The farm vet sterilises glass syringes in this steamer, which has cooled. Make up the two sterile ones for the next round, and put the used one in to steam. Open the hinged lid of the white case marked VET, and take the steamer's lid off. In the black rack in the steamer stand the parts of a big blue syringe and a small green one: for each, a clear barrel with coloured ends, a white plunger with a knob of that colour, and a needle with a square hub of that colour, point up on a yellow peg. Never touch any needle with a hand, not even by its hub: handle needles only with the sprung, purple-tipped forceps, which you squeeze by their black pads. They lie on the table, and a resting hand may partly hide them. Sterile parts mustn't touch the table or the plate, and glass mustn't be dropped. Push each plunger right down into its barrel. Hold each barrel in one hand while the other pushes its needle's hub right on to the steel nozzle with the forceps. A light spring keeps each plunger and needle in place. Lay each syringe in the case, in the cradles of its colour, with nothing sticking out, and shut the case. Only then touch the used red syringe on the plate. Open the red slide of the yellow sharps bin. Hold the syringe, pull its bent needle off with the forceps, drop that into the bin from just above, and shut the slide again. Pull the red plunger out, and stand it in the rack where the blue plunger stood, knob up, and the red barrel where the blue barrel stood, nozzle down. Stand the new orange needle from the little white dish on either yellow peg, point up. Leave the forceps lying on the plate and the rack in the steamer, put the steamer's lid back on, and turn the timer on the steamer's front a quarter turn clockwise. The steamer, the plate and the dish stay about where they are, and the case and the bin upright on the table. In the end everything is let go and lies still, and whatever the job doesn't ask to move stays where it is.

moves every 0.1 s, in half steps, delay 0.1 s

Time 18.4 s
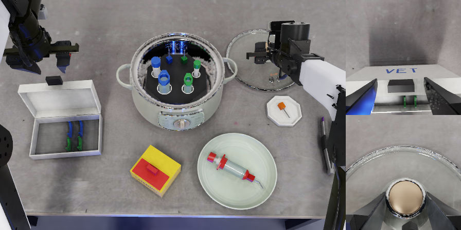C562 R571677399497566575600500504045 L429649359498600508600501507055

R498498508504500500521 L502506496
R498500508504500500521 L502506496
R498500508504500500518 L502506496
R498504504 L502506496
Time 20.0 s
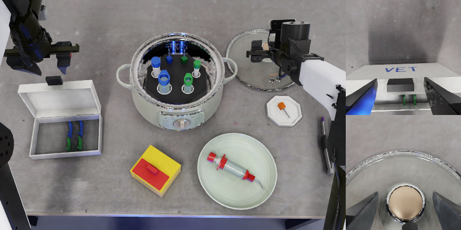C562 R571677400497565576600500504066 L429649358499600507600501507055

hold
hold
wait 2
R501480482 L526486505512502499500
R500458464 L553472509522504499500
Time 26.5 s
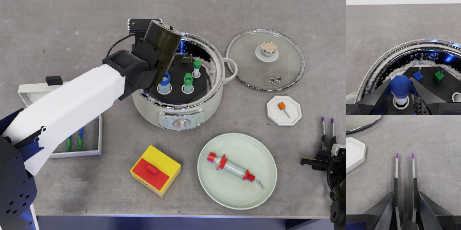C562 R603686327517547587598499482029 L490644372502564577600500498023

L498424494
L498454494
L509478472
L518490455
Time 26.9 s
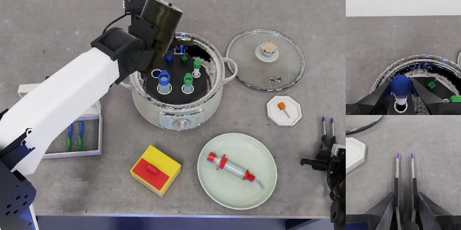C562 R603686327517547587598499482028 L491632371502563577600500498023

L522484451
L509488472
R500492500 L505504478
R500482500 L505512478
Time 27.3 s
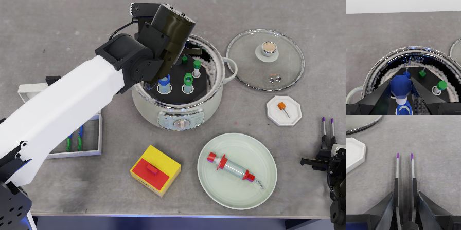C562 R603686327517547587598499482028 L494629364502564577600500497023

R500478500 L509510476
R500482502 L505504484
R502484502 L502500494
R502480504
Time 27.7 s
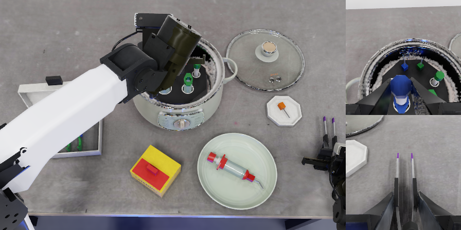C562 R603684326516548586598500482028 L496631360502565576600501497023

R502478504
R502478504
R502480504
R502484506
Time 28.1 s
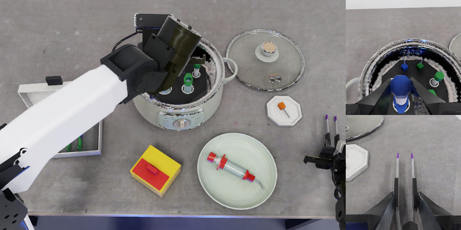C562 R603681326517548586598500481028 L496631360502564577600500497023

R502490506
R502490506
R502490506
R502490506
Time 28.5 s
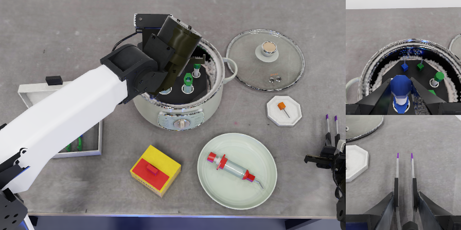C562 R603681326516549586598500481028 L496631360502564577600500498023

R502490506
R502490506
R502490506
R502490506
R502490506
R502490506
R500492504
R500494504
R500494502
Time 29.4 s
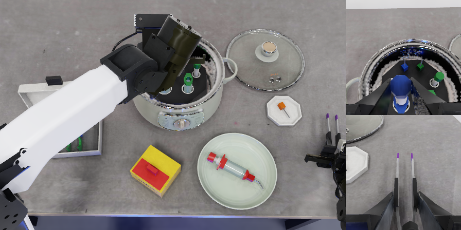C562 R603680327517548586598499481028 L496631360502564577600500498023

R500494502
R500496502
hold
R500496502
R500496502
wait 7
L500498500
L498496500
L498504500
L498512502
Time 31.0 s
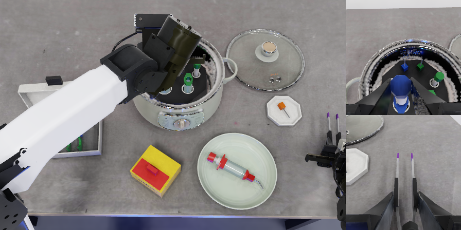C562 R603679327517547586598499481028 L495631360502564577600500498023

L500522502
L500524502
L502530500
L502534500
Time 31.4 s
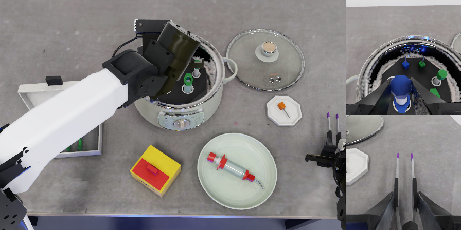C562 R603679327517547586598499481028 L495635360501564577600500498023

L502540502
L500546500
L502546500
L502546502
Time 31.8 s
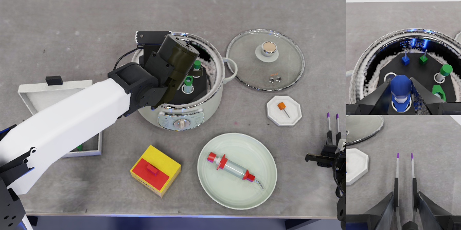C562 R603679327517547586598499481028 L495642360501564577600500498023

L502538502
L502534500
L502528500
L502528500
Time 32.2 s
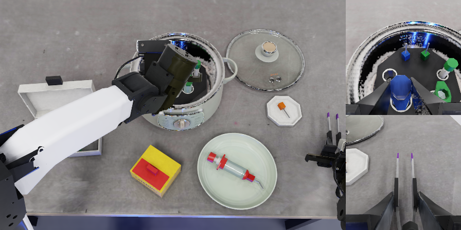C562 R603679327517547586598499481028 L495647360502563577600499499023

L500522500
L500514500
L500512500
L500512498
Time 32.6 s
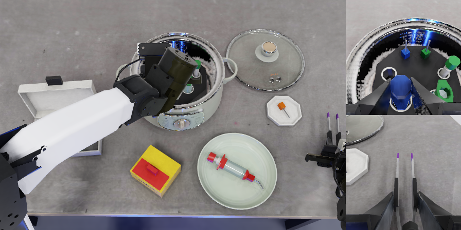C562 R603679327517547586598499481028 L495649360502563578600499499023

L500512498
L500512500
L500506498
L500502498
L500502498498500502522
L502504500498500502522
L502504500500502502515
L502506498
